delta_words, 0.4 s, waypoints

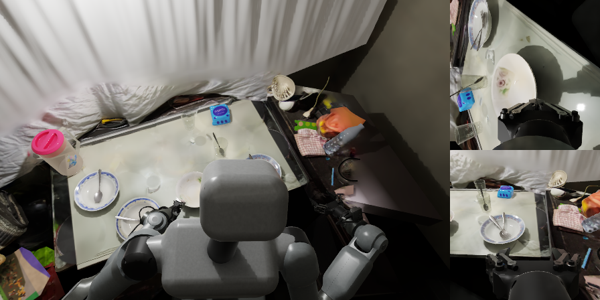R 454 1144 450, -31 58 76, 92 -2 39, 89. L -170 1311 468, 33 74 58, -36 67 -65, 3. Camera 1372, 2 86 51, 100 -3 0

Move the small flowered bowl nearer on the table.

L right 1 up 28 away 5 tipaway 2 tipright 1 close 3
